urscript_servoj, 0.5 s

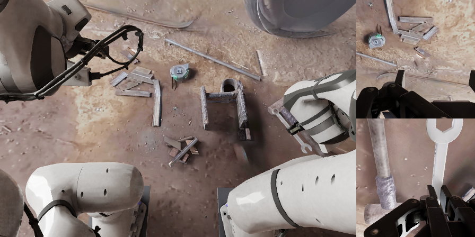R joints 25 -12 -65 -169 11 167 -83, 290 -400 110, 18 14 -97, -53 85 3, 14. L joints 2 -64 8 -161 3 125 7, 343 269 443, 47 -1 -88, 3 100 0, 89. Camera -114 -2 969, 45 3 -89, 3 -100 -2
servoj([0.4280, -0.2017, -1.1305, -2.9540, 0.1859, 2.9107, -1.4546]) # right
rq_move(216) # right
servoj([0.0390, -1.1171, 0.1362, -2.8132, 0.0560, 2.1852, 0.1192]) # left
rq_move(0) # left

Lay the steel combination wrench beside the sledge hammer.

servoj([1.4470, -0.3313, -2.1975, -2.8533, 0.0740, 3.1460, -1.5255]) # right
rq_move(255) # right
